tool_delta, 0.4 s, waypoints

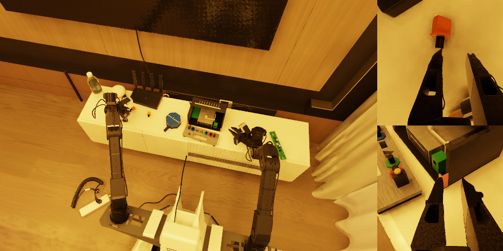R 257 1220 687, -61 32 73, 77 1 64, 15. L -364 1270 852, 36 77 52, 65 19 -73, 19. Camera 1320, 1 86 51, 100 -1 0

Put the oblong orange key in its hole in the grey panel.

R499500500500500500499 L491488500501499500501
